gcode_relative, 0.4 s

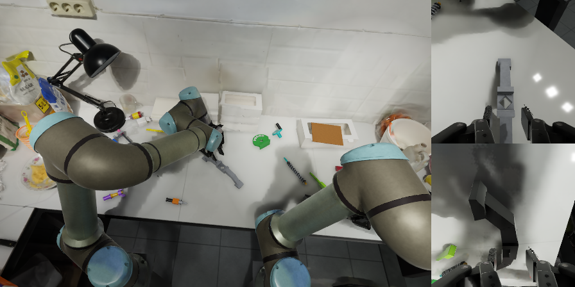R 280 -556 57, 18 68 -71, -97 23 -3, 41. L 479 -29 106, -31 -38 -87, -78 63 0, 40. Camera -96 -38 1053, 56 2 -83, 6 -100 2

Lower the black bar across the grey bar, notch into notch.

T1 G91 G1 X2.5 Y7.5 Z-18.6 A0.0 B0.0 C0.0 S40.0
T2 G91 G1 X0.0 Y0.0 Z0.0 A0.0 B0.0 C0.0 S40.3
